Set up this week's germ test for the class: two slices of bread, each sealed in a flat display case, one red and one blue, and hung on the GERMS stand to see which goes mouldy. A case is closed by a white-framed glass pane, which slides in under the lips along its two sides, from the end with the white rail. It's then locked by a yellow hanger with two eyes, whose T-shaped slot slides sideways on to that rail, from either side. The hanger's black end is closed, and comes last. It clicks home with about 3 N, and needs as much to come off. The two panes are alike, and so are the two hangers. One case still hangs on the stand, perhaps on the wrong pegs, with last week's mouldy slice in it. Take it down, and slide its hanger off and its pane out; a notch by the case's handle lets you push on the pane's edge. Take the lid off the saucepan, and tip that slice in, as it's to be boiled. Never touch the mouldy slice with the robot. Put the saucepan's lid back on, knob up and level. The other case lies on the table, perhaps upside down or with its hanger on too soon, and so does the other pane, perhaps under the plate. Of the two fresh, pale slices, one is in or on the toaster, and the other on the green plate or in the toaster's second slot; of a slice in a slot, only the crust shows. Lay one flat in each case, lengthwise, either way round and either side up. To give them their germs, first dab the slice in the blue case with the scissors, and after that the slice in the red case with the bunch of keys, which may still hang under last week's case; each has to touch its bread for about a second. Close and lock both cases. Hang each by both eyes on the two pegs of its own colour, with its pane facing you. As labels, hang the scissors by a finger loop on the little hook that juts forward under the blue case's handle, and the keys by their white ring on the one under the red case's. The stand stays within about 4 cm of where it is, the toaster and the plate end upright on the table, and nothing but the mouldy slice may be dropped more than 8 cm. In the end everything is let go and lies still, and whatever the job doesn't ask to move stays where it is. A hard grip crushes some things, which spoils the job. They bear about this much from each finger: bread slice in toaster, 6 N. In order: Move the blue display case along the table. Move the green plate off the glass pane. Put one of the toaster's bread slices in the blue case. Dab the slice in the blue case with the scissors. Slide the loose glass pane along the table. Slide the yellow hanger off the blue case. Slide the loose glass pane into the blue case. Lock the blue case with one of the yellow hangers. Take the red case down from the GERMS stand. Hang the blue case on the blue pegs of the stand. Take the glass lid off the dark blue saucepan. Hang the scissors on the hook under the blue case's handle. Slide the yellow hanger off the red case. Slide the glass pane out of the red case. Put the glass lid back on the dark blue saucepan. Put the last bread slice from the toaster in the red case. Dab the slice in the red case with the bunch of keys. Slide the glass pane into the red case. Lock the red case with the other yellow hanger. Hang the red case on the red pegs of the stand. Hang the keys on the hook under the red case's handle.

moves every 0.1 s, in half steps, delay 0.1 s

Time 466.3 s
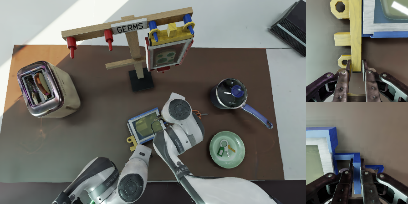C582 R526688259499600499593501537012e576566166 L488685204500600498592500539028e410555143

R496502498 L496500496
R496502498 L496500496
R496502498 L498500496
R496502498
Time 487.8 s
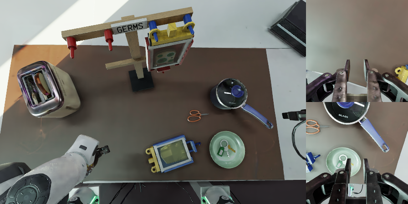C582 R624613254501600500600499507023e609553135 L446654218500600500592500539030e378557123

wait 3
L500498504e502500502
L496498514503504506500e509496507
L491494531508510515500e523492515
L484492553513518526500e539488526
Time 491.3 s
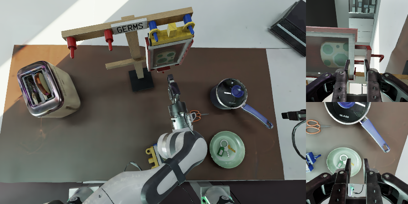C582 R624613254500600500600500508023e609553135 L523636300477496597503600505030e448585177

L507556513493504507500
L505550511493502507500
L505536511494502503500
L507516507
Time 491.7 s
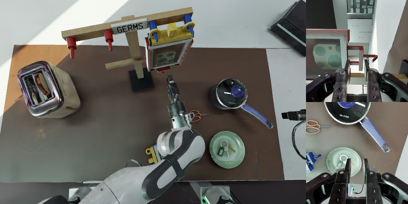C582 R624613254500600500600500508023e609553135 L523642301478497598500600503030e448587178

L508502503
L506494499
L502494496
L498496496
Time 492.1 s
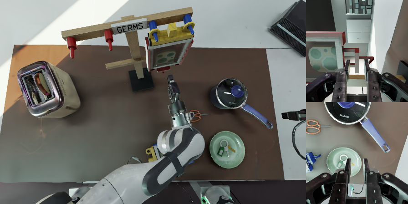C582 R624613254500600500600500508023e609553135 L524644302479498598500600502030e449588180

L496498498
L496498498
L494498497
L494498497
L494498497
L494498497
L493500509
L489502523498498502500
L489504531
L490504537
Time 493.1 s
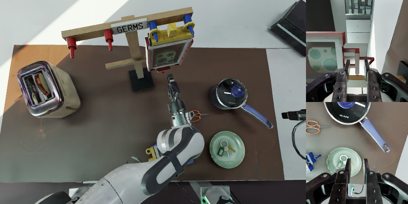C582 R624613254500600500600500507023e609553135 L523644304479499598500600501030e448588180

L494504536
L498504534
L502506532
L506508533
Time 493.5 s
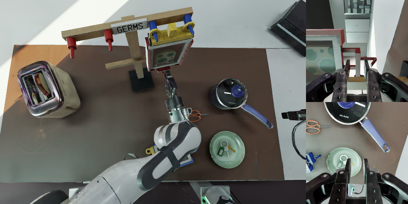C582 R624613254500600500600500507023e609553135 L521643307478500598500600500030e447588181

L508508533
L508510535
L509510531
L509510531
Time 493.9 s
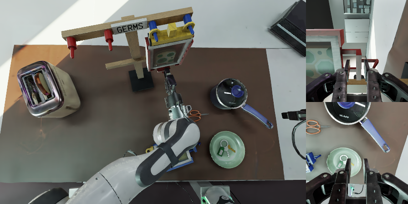C582 R624613254500600500600500507023e609553135 L520643310478501598500600499030e447589182

L509510531
L509508529
L510508523
L510508517
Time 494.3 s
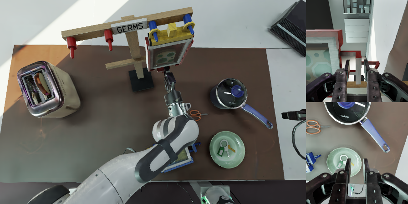C582 R624613254500600500600500507023e609553135 L519643313478501598500600499030e447591183

L511508513
L513508513
L513508513
L511508511
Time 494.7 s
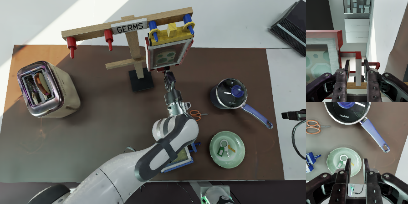C582 R624613254500600500600500507023e609553135 L519643314478500598500600500030e447591184

L507506507
L506502503
hold
L500494496
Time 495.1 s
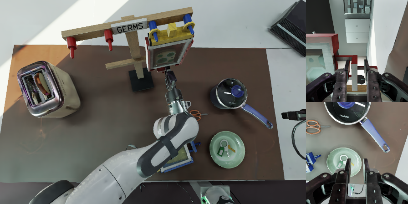C582 R624613254500600500600500507023e609553135 L521645315478500598500600500030e448594185

L498494496
L496496496
L496498498
L494498497
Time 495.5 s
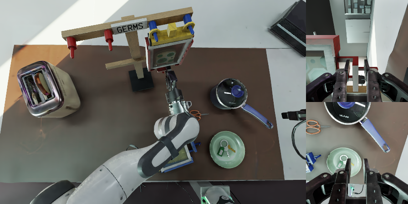C582 R624613254500600500600500507023e609553135 L521644315478499598500600501030e449594185

L494498497
L496498498
L496498496
L496498496500498500470
L496498496500498500470
L496498496500500500471
L498502496498500498488
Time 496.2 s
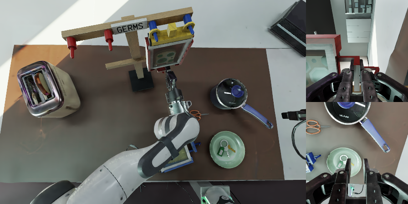C582 R624613254500600500600500507023e609553135 L521643315478498598499600501012e449594185

L496504498498500498488
L496504498498500498488
L496504498
L496504498
L496504498
L496504498
L496500498
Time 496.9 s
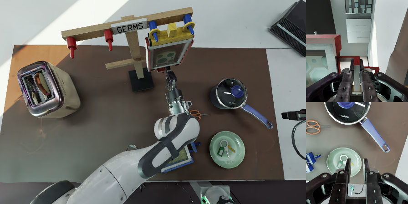C582 R624613254500600500600500507023e609553135 L521643315478498598499600501012e449594185

L498496498
L498494496
L498490496
L500490498
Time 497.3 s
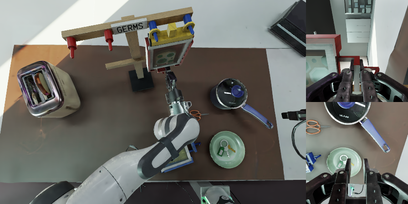C582 R624613254500600500600500507023e609553135 L521643315478499598499600501012e449593185

L500490498
L500490500
L500490500
L500490500
L502490500
L502490500
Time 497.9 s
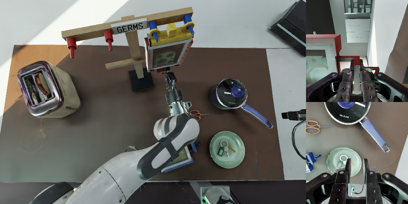C582 R624613254500600500600500507023e609553135 L521643314478500598500600500012e448593184

L502490502
L500490502
L500490502
L500492502
L500494502
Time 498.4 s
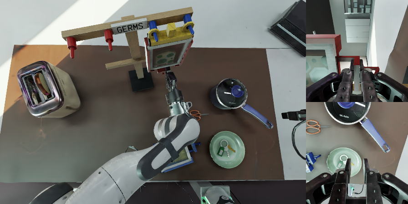C582 R624613254500600500600500507023e609553135 L521643314478500598501600500012e448593184

L500496502
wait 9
L502498500
L506500499500498502490
L507498493
L509498487
L508496481
L507496477
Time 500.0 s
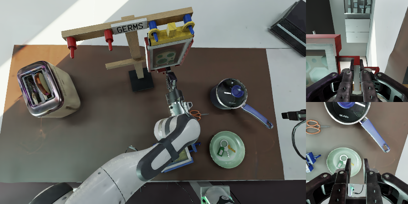C582 R624613254500600500600500507023e609553135 L521642314478500598501600500012e448592184

L505496472
L503498470
L503498468
L504498466
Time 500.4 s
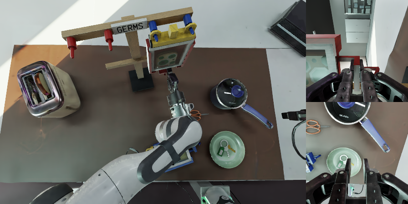C582 R624613254500600500600500507023e609553135 L523642312478500598501600500012e448592183

L502496464
L502496464
L502498462
L502500462
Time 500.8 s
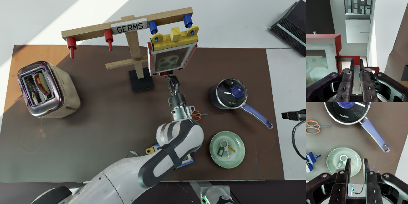C582 R624613254500600500600500507023e609553135 L524641309479500598501600500012e448590182

L499502468
L499502470
L499502472
L499502472
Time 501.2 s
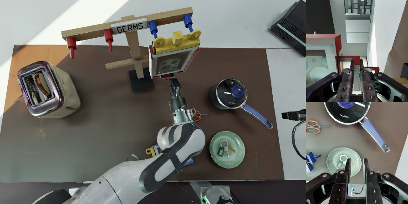C582 R624613254500600500600500507023e609553135 L524641306479500598500600500012e448589181

L499502470
L499502468
L499502470
L499502476
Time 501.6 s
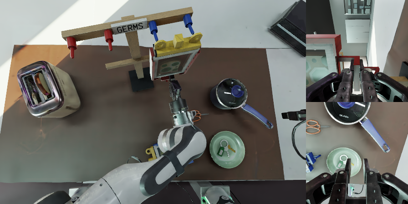C582 R624613254500600500600500507023e609553135 L525641303478500598500600500012e448588180

L496502481
L496502485
L496504485
L496504485
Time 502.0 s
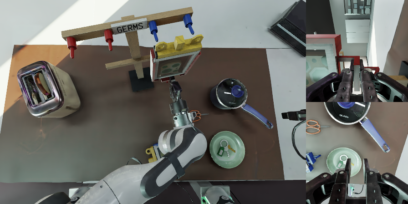C582 R624613254500600500600500507023e609553135 L525641302478500598499600500012e448588179

L497502488
L499500492
L498498496
hold
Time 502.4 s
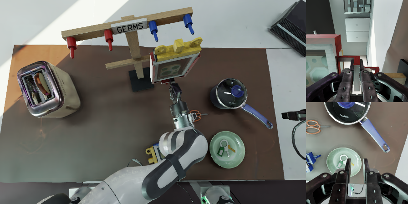C582 R624613254500600500600500507023e609553135 L525641300477500597500600500012e449587179

L498498504
hold
hold
hold
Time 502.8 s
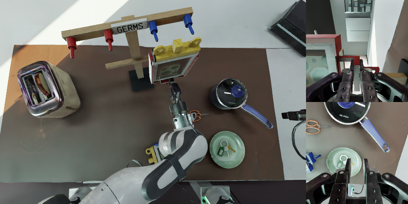C582 R624613254500600500600500507023e609553135 L524641301477499597500600501012e449587178

L504502500
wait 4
L509498473
L518496444502502500490
L516494445
L514498427492500499490
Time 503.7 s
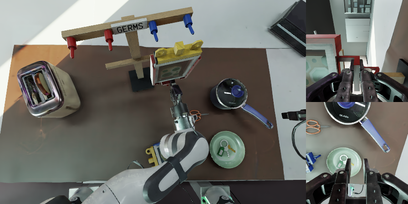C582 R624613254500600500600500507023e609553135 L526641298478500597500600500012e449586177

L509504418482498496490
L506508412475496493490
L506508406470496495490
L507510402466496496490
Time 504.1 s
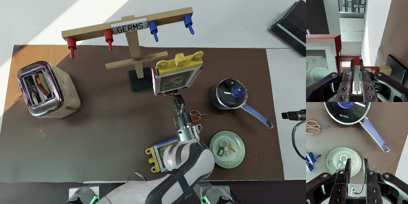C582 R624613254500600500600500507023e609553135 L529643286477509597505600491012e449583173

L508510408468498499490
L508512410466496496490
L508516412462496494490
L508514426466496494490
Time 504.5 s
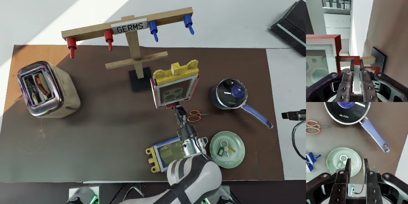C582 R624613254500600500600500507023e609553135 L530646271474528593511596474012e446578169

L508514426465494492490
L508518424461490490490
L506512446470492495490
L507508451471490493490
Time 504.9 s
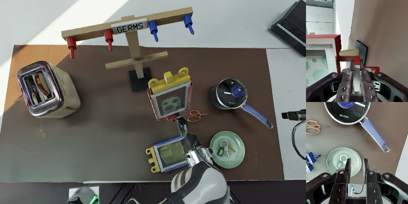C582 R624613254500600500600500507023e609553135 L532651258472546584519589458012e445575166

L508510449467484490490
L508514441461480486490
L511512439459478486490
L510512447460474484490
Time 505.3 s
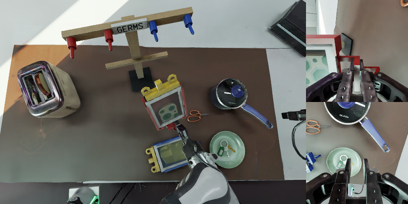C582 R624613254500600500600500507023e609553135 L532655248469562572531578446012e444574166

L507514454460472484490
L505518470464470482490
L506524483466466480490
L504528498468462476490
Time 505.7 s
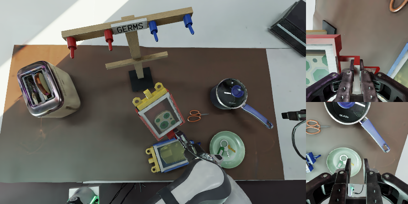C582 R624613254500600500600500507023e609553135 L531658238466579551549561438012e444575167

L503532508470458477490
L502532522474456477490
L499532530476454477490
L498530534478454478490
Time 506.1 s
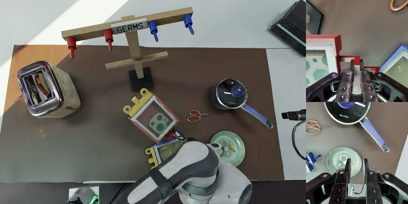C582 R624613254500600500600500507023e609553135 L530662239467587536566548443012e443576171

L498530534481454476490
L500528536483452476490
L502528534483452476490
L502528534484452476490
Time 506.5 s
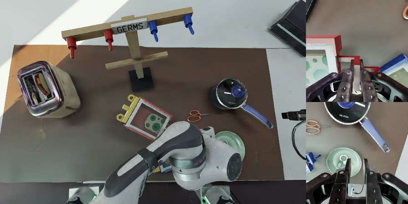C582 R624613254500600500600500507023e609553135 L527667243470593520583536458012e442579176

L504530535486450476490
L504530535488450477490
L502530534490448479490
L502528534494448481490
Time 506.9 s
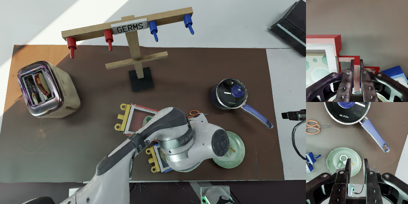C582 R624613254500600500600500507023e609553135 L525671246477597509595525479012e440581180

L500528534496448483490
L501528532496448483490
L501528528496446483490
L499528528496446483490
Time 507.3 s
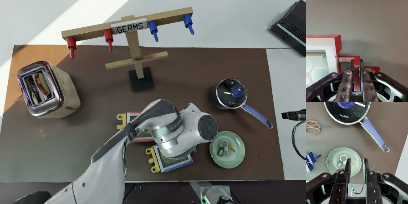C582 R624613254500600500600500507023e609553135 L524675250483598503598517506012e438582183

L495530528498446484490
L494536521498456484490
L494540515498468484490
L497538508498478486490
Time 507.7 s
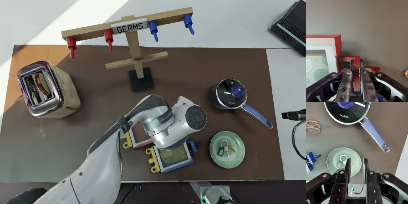C582 R624613254500600500600500507023e609553135 L524679254490599500595510531012e437583185

L498532502497486488490
L498524500497492492490
L498518498499496494490
L500514498499498494490
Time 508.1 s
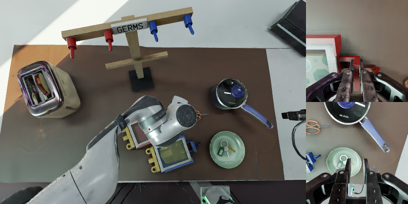C582 R624613254500600500600500507023e609553135 L523685255494600500593505537012e435583186

L500512498499498494490
L498514500
L498512502
L496510500
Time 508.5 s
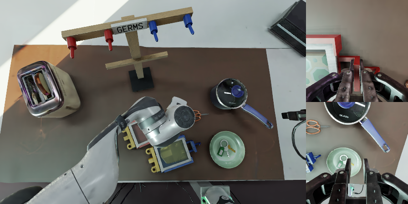C582 R624613254500600500600500507023e609553135 L524687255496600501593504537012e435583186

L496510500
L498510500
L498508500
L498508500
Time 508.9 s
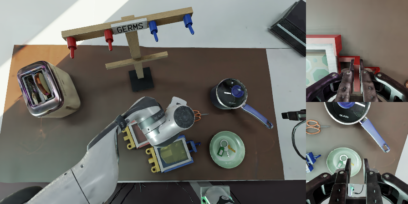C582 R624613254500600500600500507023e609553135 L524687255496600501593503537012e435583186

L498508500
L498506498
L500506498
L498506498
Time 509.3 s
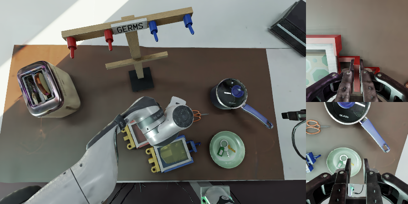C582 R624613254500600500600500507023e609553135 L524688255497600501593503538012e434583186

L498506498
L498506498
L498506498
L498506498
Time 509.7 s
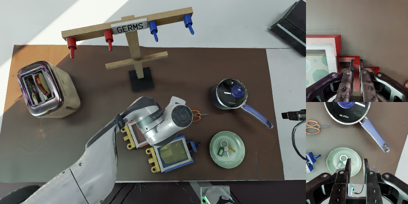C582 R624613254500600500600500507023e609553135 L524688255498600500592502538012e434583187

L498506498
L498506498
L498506498
L498504498498500502515
L498504498498500502515
L498504498498500502515
L502502500500500500506
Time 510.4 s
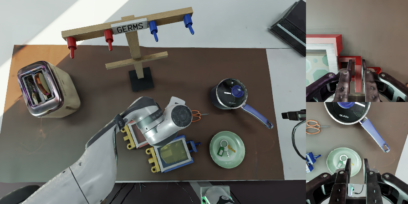C582 R624613254500600500600500507023e609553135 L523688255497600499592503538024e434583187

L508494505
L508494505
L508494505
L508494505
L508494505
L508494505
L508494505
L508470505
L508444505
L521416488
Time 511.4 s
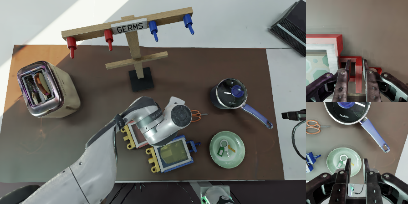C582 R624613254500600500600500507023e609553135 L523688255497600500592503538027e434583186

L534396469500502500500
L548414447500504500500
L556440434
L556466430500504502500
